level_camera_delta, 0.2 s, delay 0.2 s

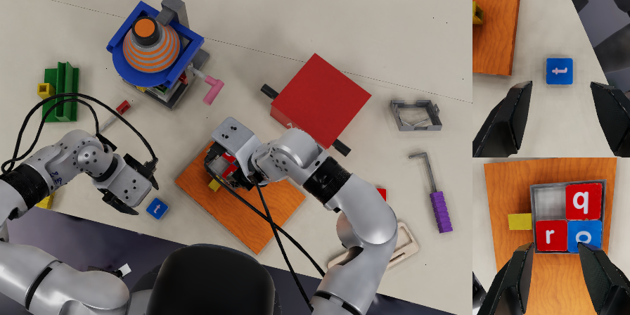R 6 858 180, -34 94 8, 66 18 73, 39. L -164 864 134, 47 81 -34, -60 1 -80, 52. Camera 911, 0 97 23, 100 0 0

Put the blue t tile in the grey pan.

R504469499499500501499 L500500500500500500501
